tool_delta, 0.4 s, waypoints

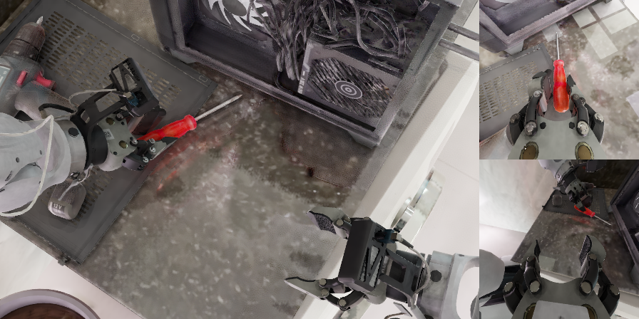R 74 735 151, -91 27 32, 33 0 94, 81. L -112 816 338, 69 60 41, 51 0 -86, 26. Camera 861, 0 94 34, 100 0 0

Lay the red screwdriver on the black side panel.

R500500500500500500501 L500498491500499500474
